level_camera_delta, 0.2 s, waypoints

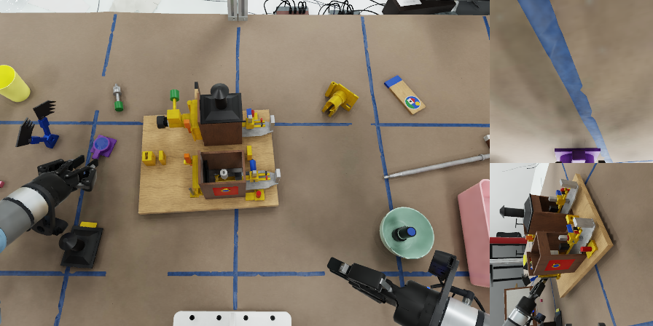R 177 621 22, -78 43 47, 36 90 -22, 27. L -398 761 282, 22 63 74, -96 0 29, 36. Camera 796, 1 94 35, 100 -1 0

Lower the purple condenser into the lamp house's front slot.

R500500500500500500501 L506515516500500500501
